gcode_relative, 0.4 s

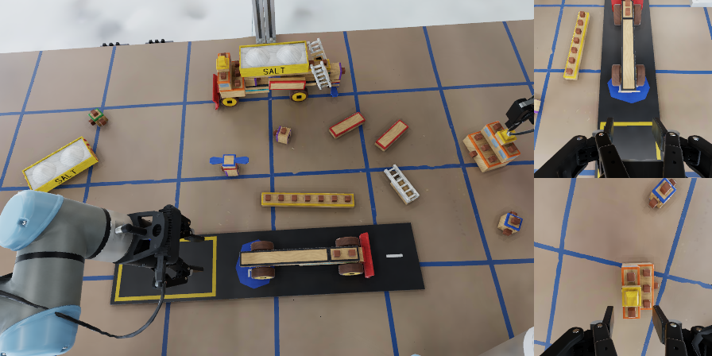R 591 -561 135, 0 0 -100, -25 97 0, 50. L 330 142 142, 1 -48 -88, -100 -1 0, 54. Camera 197 -27 807, 40 4 -92, -3 -100 -6

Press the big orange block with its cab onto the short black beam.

T1 G91 G1 X-0.2 Y-0.1 Z-12.4 A0.0 B0.0 C0.0 S50.3
